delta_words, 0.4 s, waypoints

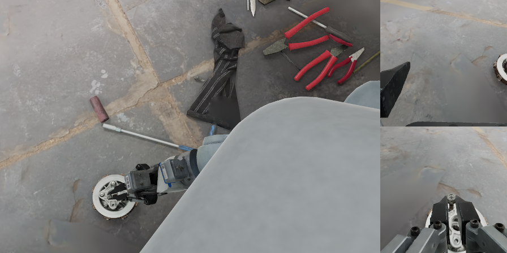R -182 1081 187, -83 54 -16, -25 -10 96, 10. L -270 966 -13, -56 58 60, 73 -1 69, 101. Camera 1203, 0 95 31, 100 0 0

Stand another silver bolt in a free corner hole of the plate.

R left 1 down 17 near 9 tipnear 6 cw 2 close 10
